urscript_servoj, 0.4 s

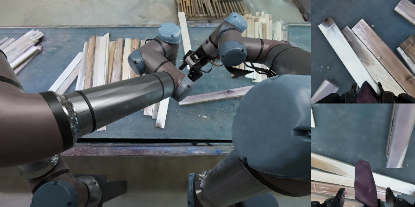R joints 81 -76 107 -111 -62 -110, 530 -126 140, -8 49 -87, -99 -17 0, 72. L joints 42 -70 100 -120 -90 -3, 490 -39 110, 0 0 -100, 70 71 0, 37. Camera 71 -3 767, 43 1 -90, 1 -100 -1
servoj([1.4172, -1.3199, 1.8655, -1.9341, -1.0899, -1.9281]) # right
rq_move(45) # right
servoj([0.7340, -1.2131, 1.7508, -2.0976, -1.5696, -0.0485]) # left
rq_move(147) # left

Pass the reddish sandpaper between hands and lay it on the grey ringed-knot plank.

servoj([1.4308, -1.2996, 1.8736, -1.9592, -1.0911, -1.9349]) # right
rq_move(65) # right
servoj([0.7338, -1.2122, 1.7496, -2.0974, -1.5696, -0.0485]) # left
rq_move(254) # left
